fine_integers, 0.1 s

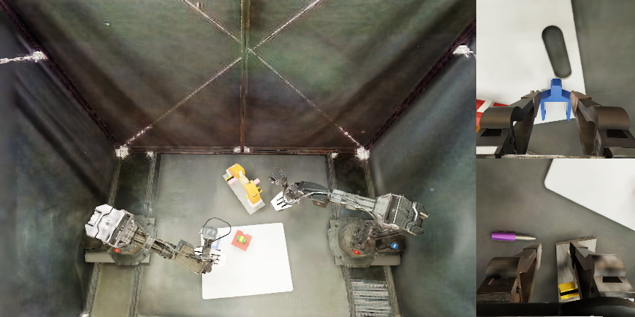R 130 -152 101, 0 28 -96, -52 82 24, 33. L -56 130 53, 33 -5 -94, 16 99 0, 35. Camera -210 14 1247, 44 1 -90, 1 -100 0
13020,-15249,10061,-8158,29241,4125,3258,-5607,13048,5253,2264,27965,-370,3514

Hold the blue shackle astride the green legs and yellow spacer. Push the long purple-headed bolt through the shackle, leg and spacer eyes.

16042,-16725,9926,-7094,30256,4054,3252,-5616,13021,5266,2254,27968,-380,3585
